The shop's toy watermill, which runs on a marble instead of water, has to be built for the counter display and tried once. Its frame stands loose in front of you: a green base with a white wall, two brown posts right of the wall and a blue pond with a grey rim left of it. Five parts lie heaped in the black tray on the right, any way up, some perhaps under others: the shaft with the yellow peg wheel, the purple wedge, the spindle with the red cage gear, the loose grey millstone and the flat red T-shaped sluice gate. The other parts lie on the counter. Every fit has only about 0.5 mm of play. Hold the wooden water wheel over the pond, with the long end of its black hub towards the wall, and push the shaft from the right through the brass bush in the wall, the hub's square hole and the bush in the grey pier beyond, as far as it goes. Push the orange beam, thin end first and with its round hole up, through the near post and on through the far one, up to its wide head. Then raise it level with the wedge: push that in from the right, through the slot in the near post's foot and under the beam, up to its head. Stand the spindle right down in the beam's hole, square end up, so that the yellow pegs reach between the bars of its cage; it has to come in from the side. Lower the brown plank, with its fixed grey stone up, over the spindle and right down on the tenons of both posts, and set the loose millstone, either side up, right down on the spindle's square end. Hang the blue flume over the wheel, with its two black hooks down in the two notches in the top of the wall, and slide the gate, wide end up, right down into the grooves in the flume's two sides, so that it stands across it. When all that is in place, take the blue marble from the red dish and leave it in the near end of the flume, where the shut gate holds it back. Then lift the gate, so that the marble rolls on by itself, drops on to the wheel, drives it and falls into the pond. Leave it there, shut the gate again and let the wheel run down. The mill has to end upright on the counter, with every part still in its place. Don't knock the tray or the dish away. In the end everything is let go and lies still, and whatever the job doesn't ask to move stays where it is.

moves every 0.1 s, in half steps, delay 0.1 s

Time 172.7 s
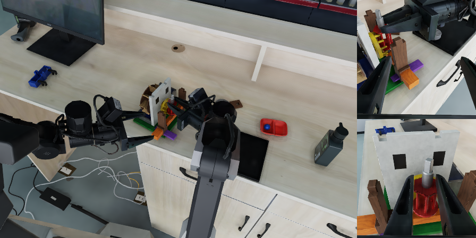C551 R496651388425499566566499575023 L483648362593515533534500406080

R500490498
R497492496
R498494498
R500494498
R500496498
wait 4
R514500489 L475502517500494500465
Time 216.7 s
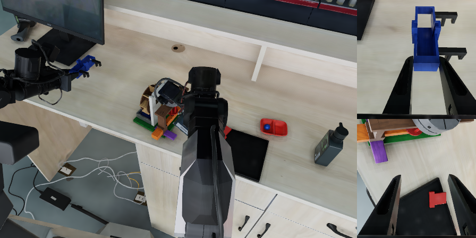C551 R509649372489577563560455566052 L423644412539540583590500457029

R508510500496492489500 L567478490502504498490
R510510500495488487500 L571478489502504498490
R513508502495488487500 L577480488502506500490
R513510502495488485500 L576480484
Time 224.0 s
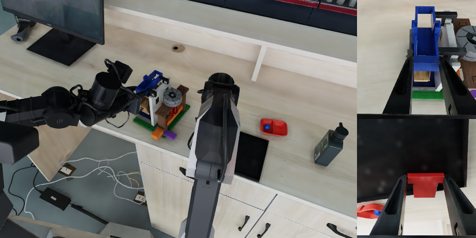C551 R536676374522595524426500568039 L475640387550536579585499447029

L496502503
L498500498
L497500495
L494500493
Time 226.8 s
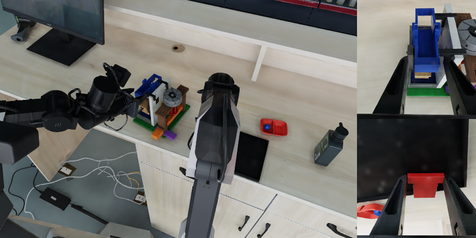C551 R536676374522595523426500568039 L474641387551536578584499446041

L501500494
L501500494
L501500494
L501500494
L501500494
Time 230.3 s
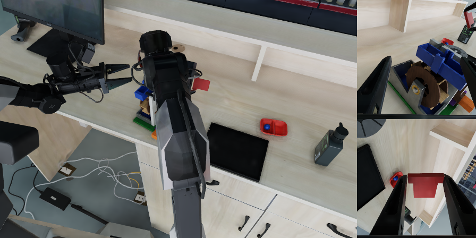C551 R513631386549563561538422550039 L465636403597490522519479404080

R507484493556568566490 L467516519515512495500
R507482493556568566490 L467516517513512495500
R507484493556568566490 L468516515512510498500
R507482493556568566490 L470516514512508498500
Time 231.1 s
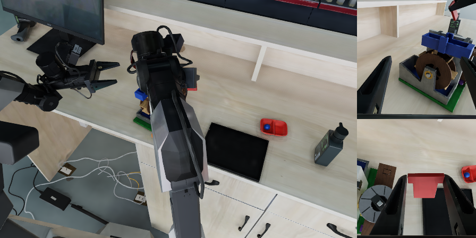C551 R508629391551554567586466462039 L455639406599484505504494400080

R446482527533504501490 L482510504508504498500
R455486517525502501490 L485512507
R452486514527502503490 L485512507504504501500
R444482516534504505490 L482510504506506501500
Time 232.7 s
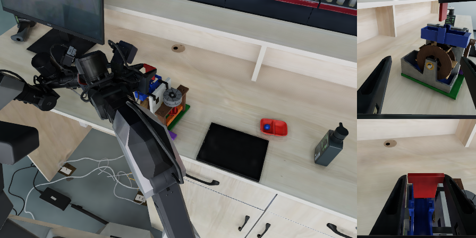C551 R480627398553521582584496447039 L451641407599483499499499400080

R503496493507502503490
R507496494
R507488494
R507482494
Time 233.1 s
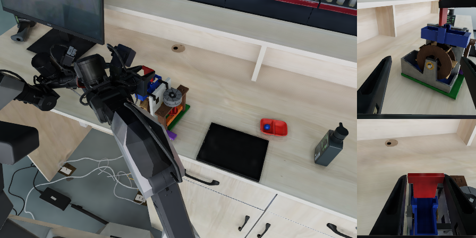C551 R480629398553521582584497446039 L451642407599483499499499400080

R507482494
R507482494
R507482494
R505488495
R504492497
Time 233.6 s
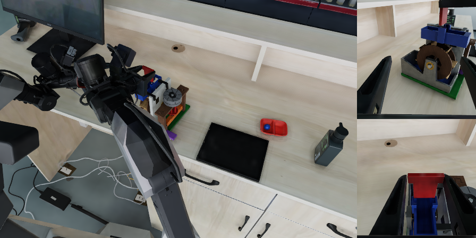C551 R480629398553520582584497446039 L451642407599483499499499400080

R504492497
R502496500
hold
hold
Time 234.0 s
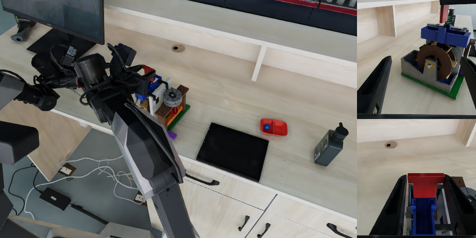C551 R480628397553520582584498446039 L451642407599483499499499400080

hold
R497500495502500498490
R494500491503500495490
R492502491
R495504495
R498504498
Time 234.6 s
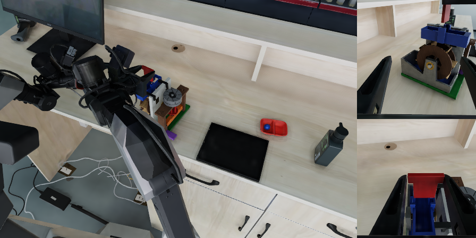C551 R479628396554517582584498445039 L451642407599483499499499400080

R500506500
R500506500
R500506500
hold
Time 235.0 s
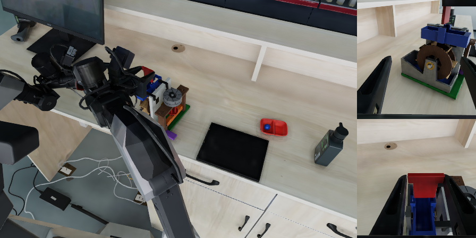C551 R479629396554517582584498445039 L451642407599483499499499400080

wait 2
R498498500
R496494501
R496500499
R496504499
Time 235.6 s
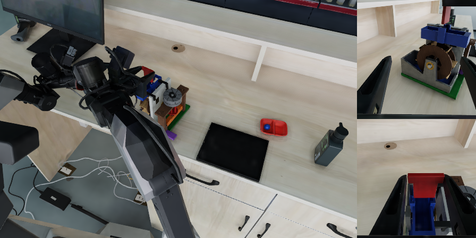C551 R479628396554517582584498446039 L451642407599483499499499400080

R498506498
R498506500
R498504500
hold
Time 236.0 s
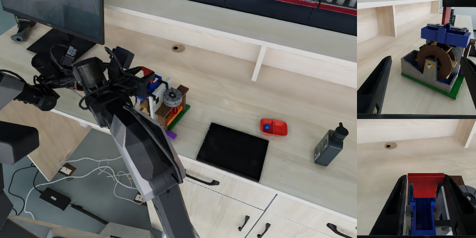C551 R479629396554517582584497446039 L451642407599483499499499400080

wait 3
R498506500
R496512501
R498510500
R500508502
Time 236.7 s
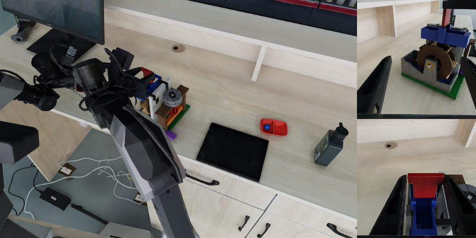C551 R479630396554517583584498446039 L451642407599483499499499400080

R500506502
R502506502
R502510500
R502514500
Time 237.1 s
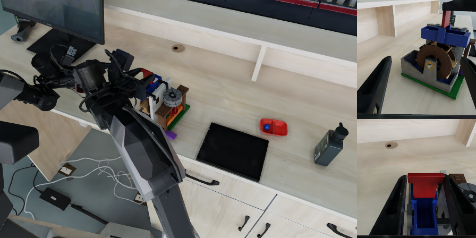C551 R479631396554517583584499446039 L451642407599483499499499400080

R502516500
R500514500
R500516500
R500514500
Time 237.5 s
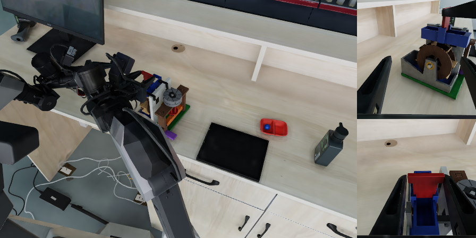C551 R479633396554517583584499446039 L451642407599483499499499400080

R502514500
R502518500
R502516502
R502512502
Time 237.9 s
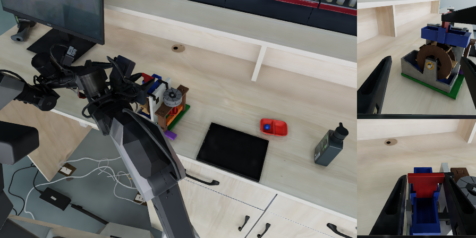C551 R479635396554517583584499446039 L451642407599483499499499400080

R502510502
R502510502
R502512502
R502508502
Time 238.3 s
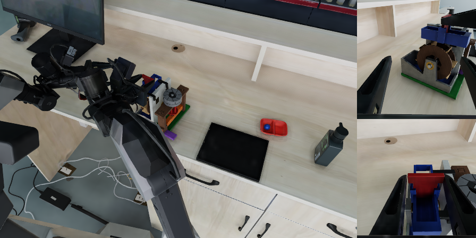C551 R479636396553517583584499446039 L451642407599483499499499400080

R500506502
R502506502
R502504502
R502506502
R500506502
R500504500
R500504500
R500504500
R500504500
hold
R500500500
hold
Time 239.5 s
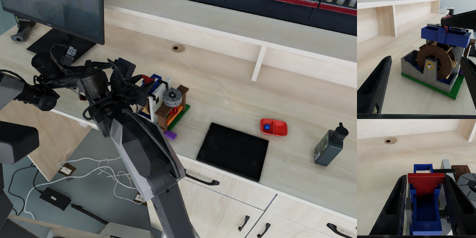C551 R479636396554517583584499446039 L451642407599483499499499400080

hold
hold
R500496500500500500514
R500494500500500500513
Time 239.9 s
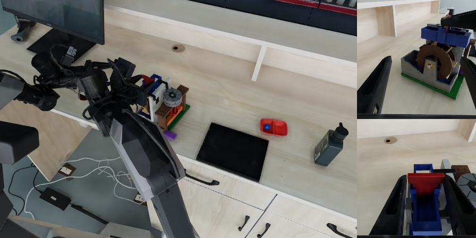C551 R479637396554517583584498446043 L451642407599483499499499400080

R500492500502500502509
R500488500
R500488500
R500488500
R500488500
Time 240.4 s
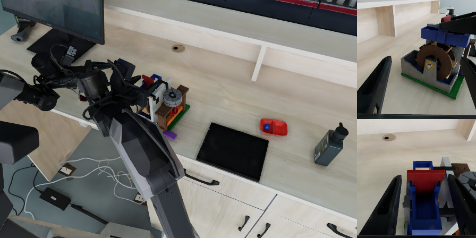C551 R479638396554518582584497446051 L451642407599483499499499400080

R500490498
R500494498
R500496500
hold
R487484478
R473470457
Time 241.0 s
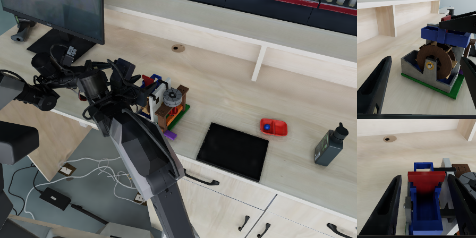C551 R479637395555517582583497445051 L451642407599483499499499400080

R485460466495496495500
R509458484487496488500
R544460505480500484500
R561462520476500481500
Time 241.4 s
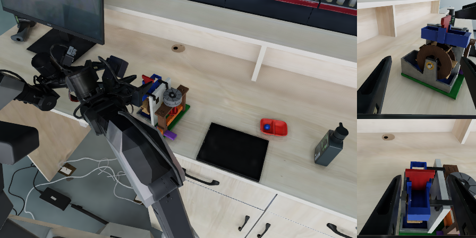C551 R479630391554521582584485448051 L451642407599483499499499400080

R553472518485502487500
R555476511483502489471
R561476510476498482471
R557474509483500487483
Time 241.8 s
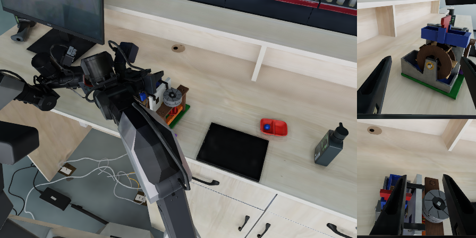C551 R489626394555526579582467453025 L451642407599483499499499400080

R561478508481500488500
R565482507474496481500
R571488510471498479500
R569498510469498480500
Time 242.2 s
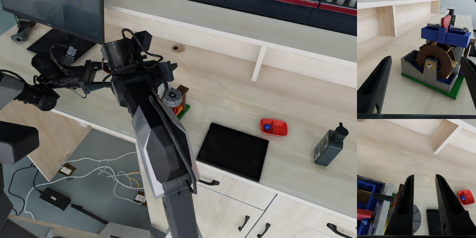C551 R501622396557533575578450463022 L451642407599483499499499400080

R559506510472496483500
R555512509472496485500
R551516508472494485500
R548516506472494485500
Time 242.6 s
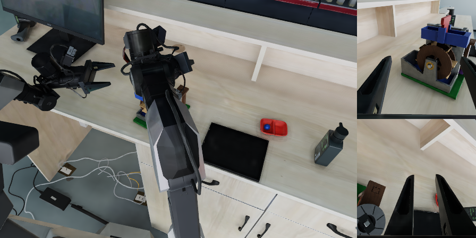C551 R511623397557540572573435478022 L451642407599483499499499400080

R548520506472494485500
R546524507472494485500
R548528506471494488500
R548530506469492488500
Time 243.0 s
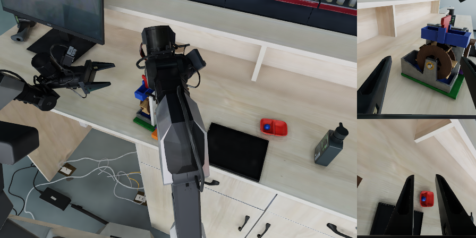C551 R519626398558547567566425497022 L451642407599483499499499400080

R552532504467490486500
R553536501467490486500
R555538501465490489500
R555538499465488491500
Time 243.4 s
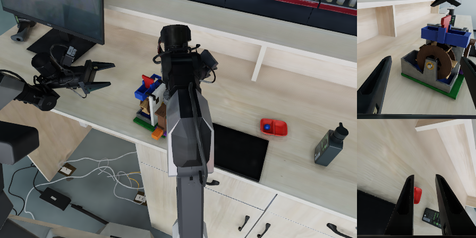C551 R528632399557557560557421521022 L451642407599483499499499400080

R556538497465488491500
R558540494465488491500
R558540492466486493500
R557544490464484495500
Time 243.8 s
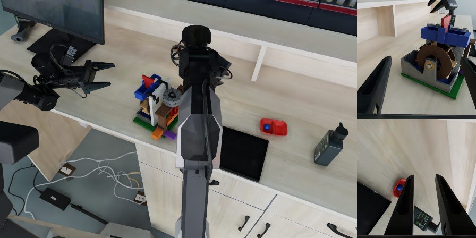C551 R538639398555566552547425546022 L451642407599483499499499400080

R556542486465484497500
R556542484467484497500
R557542480467482499500
R556544476467482501500
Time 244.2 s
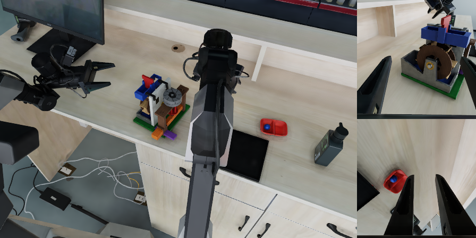C551 R548646395549576543536437569022 L451642407599483499499499400080

R558542474468482503500
R556542472468480503500
R555542470470478504500
R554544466471478506500
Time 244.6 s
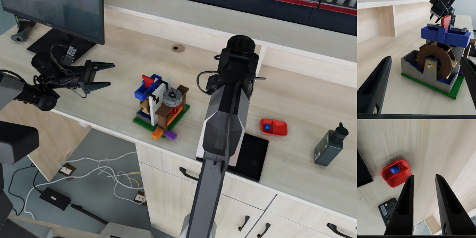C551 R558653390542584533523455586022 L451642407599483499499499400080

R536528476483490506500
R531526479487490507500
R526526478485482507500
R531526473483486506500
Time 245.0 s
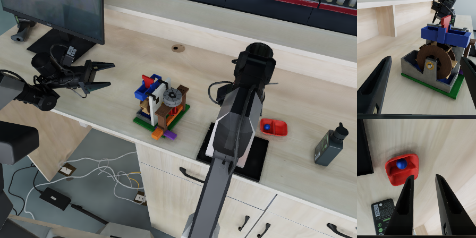C551 R564658386535589528513466593022 L451642407599483499499499400080

R523518481489494504500
R516516489493494504500
R514514487493492504500
R515514485493492506500
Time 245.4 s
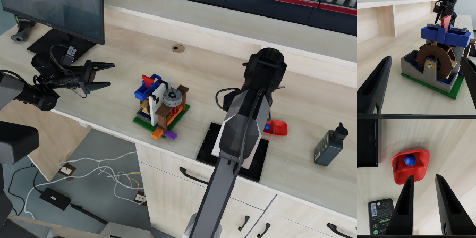C551 R568660383532591525507471596022 L451642407599483499499499400080

R513514485493494506500
R514512487493496504500
R512512487493494504500
R510512490495494503500
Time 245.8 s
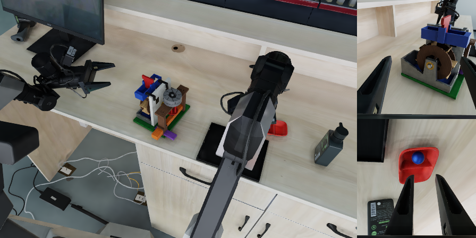C551 R570662380529593523503476597022 L451642407599483499499499400080

R510512490495496503500
R505506493
R503506495
R502504498
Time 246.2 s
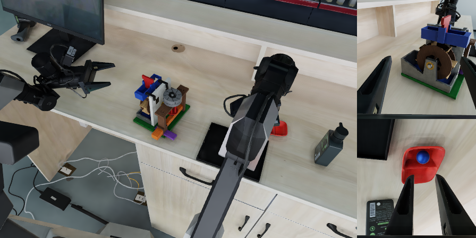C551 R571663379527594521501477597022 L451642407599483499499499400080

hold
R507520503
R513536505
R513540503
R508522500
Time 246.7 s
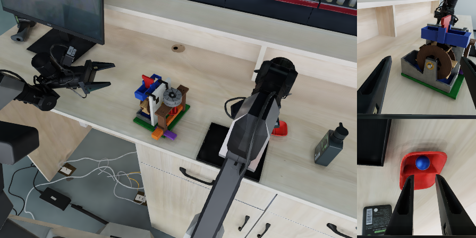C551 R573670381527594520502479598022 L451642407599483499499499400080

R504516501
R505516503
R504518501
R504514501
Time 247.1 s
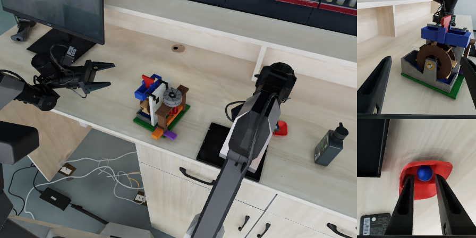C551 R574673381527594520502479598022 L451642407599483499499499400080

R504512501
R504508499
R504508499
R504508499
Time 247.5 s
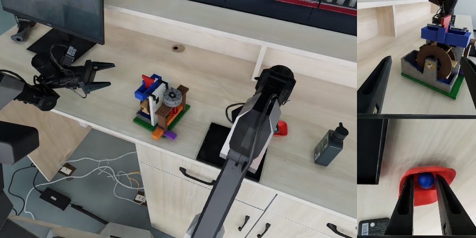C551 R574675382527594520502479598022 L451642407599483499499499400080

R502506500
R504504499
R502502500500500502485
R502502500500500500485
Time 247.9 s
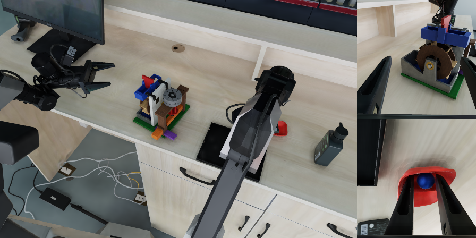C551 R575675382526594521502478598020 L451642407599483499499499400080

R502500500500500500488
R502500500500500500489
R502500500500500500489
hold
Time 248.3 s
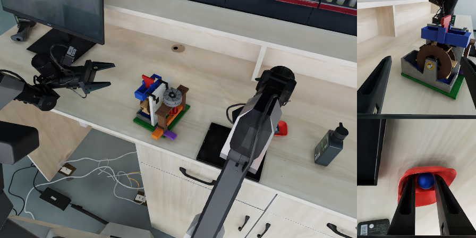C551 R575675382526594521501478598019 L451642407599483499499499400080

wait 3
R496480501
R490458502502502502490
R466448513510506508490
R443450520515508513490
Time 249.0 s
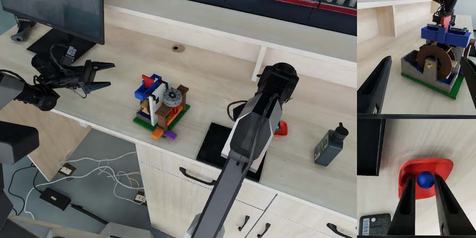C551 R573670382524594522506476597019 L451642407599483499499499400080

R427460523517508515490
R425466522516508517490
R426464515515506515490
R427462513515508515490
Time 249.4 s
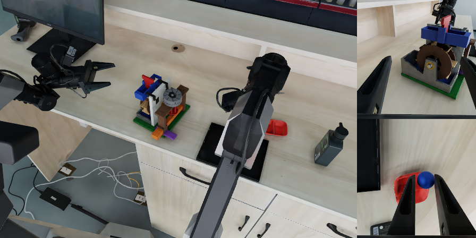C551 R560664386515594531516467593019 L451642407599483499499499400080

R422462508516508517490
R424460507516506517490
R423460502514506518490
R422460500512508520490
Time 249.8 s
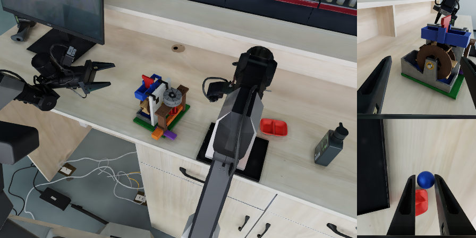C551 R546658388506592538528462588019 L451642407599483499499499400080

R424462497512506520490
R425464493510506520490
R424466487508506521490
R424464487508504521490
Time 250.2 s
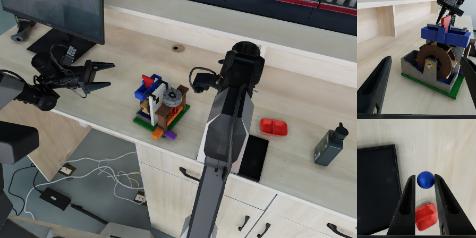C551 R532652387494590544541462583019 L451642407599483499499499400080

R423464483508504521490
R425466481507506523490
R426468476507504523490
R427468474505504524490
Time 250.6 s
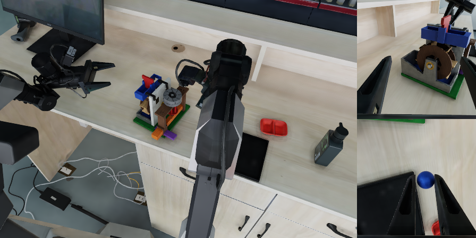C551 R519647384482586548551467579019 L451642407599483499499499400080

R427468470503504524490
R429468472504504522490
R430470467502502522490
R429470463499502525490
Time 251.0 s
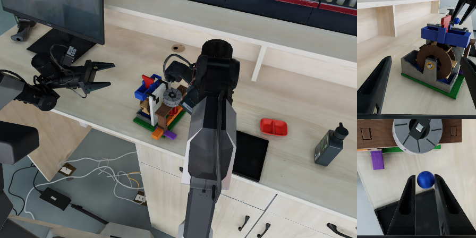C551 R505642379470582549560476576019 L451642407599483499499499400080

R436474466499502523490
R434472477499502525490
R427470484496502529490
R451478492498500519490
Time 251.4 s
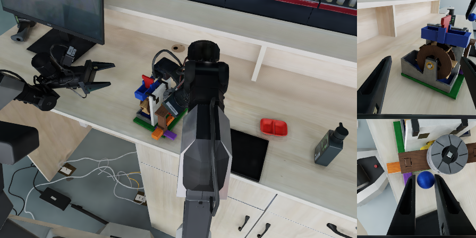C551 R493637374456576548567492574019 L451642407599483499499499400080

R456486513495498517490
R446484534493500526490
R452492532494500520490
R459510537489500515490
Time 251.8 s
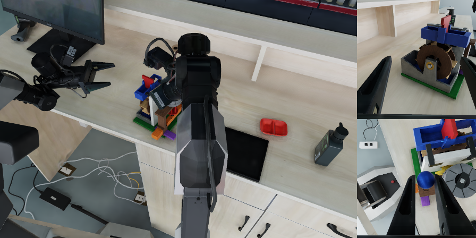C551 R485633378447571546568503573019 L451642407599483499499499400080

R461506539491498516490
R464506536493498514490
R472510530490500510490
R474508524492498510490
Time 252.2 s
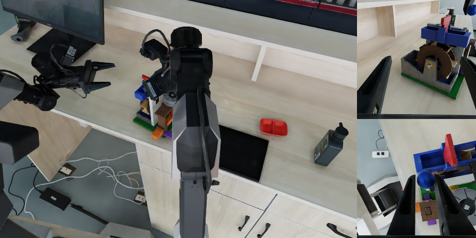C551 R479633385440567544568513573019 L451642407599483499499499400080

R479508519495498507490
R484514511495498505490
R485512507
R487512507
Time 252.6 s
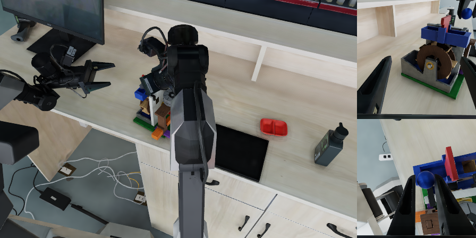C551 R476634388438566542566517573019 L451642407599483499499499400080

R487514505498500502490
R488516502497500505490
R490512500
R492504500
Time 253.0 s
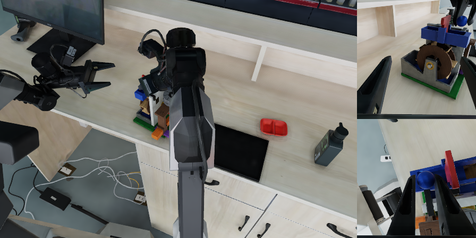C551 R475638389437566541566519572019 L451642407599483499499499400080

R493500497
R493500497
R495498497
R495498497
